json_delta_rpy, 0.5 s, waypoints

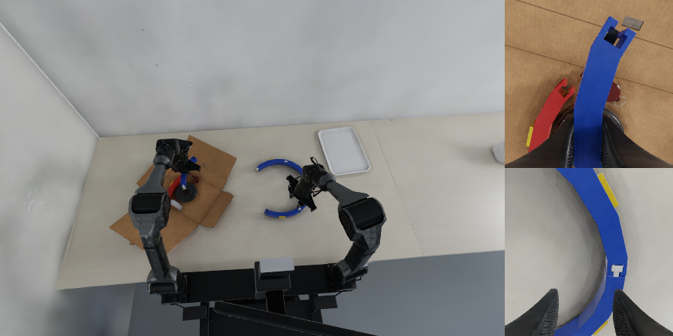R 287 -180 76, -5 13 -99, -88 -48 -2, 42. L 445 276 103, 11 -4 -99, -31 -95 0, 18. Camera -99 27 1070, 49 -3 -87, -7 -100 0

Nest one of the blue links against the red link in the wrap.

{"right": {"position": {"x": 14.5, "y": -36.9, "z": -0.4}, "rotation": {"roll": -0.1, "pitch": 1.3, "yaw": 16.0}, "grip": 0.46}, "left": {"position": {"x": -4.2, "y": 80.0, "z": -14.7}, "rotation": {"roll": 0.0, "pitch": -0.5, "yaw": -12.7}, "grip": 0.00}}
